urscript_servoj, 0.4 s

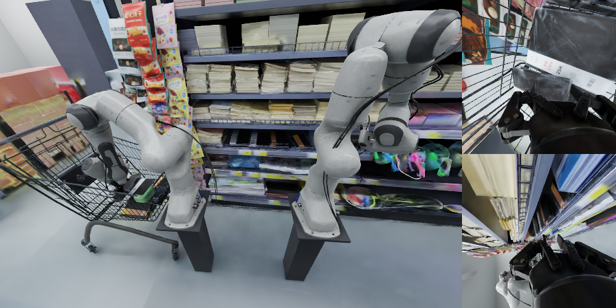R joints -97 0 36 -156 64 100 111, 322 -434 165, 62 70 -35, -23 -26 -94, 35. L joints 78 51 -7 -111 -61 159 29, 209 840 -135, 40 0 -92, -90 -19 -40, 87. Camera -526 -7 689, 80 11 -58, 10 -99 -6
servoj([-1.6960, 0.0021, 0.6237, -2.7259, 1.1101, 1.7449, 1.9445]) # right
rq_move(153) # right
servoj([1.3660, 0.8845, -0.1202, -1.9447, -1.0594, 2.7773, 0.5146]) # left
rq_move(1) # left

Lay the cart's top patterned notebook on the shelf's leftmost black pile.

servoj([1.3321, 0.9340, -0.0507, -1.8745, -0.9924, 2.7440, 0.4512]) # left
